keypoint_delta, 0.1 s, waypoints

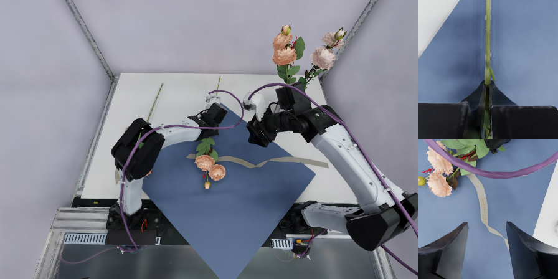R 146 614 364, -61 72 33, 49 1 87, 50. L 2 802 507, 10 71 69, 99 -1 -13, 3. Camera 842, -1 87 49, 100 1 0

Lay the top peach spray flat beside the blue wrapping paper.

R500499501498501494502501502 L503514504482493509490492506
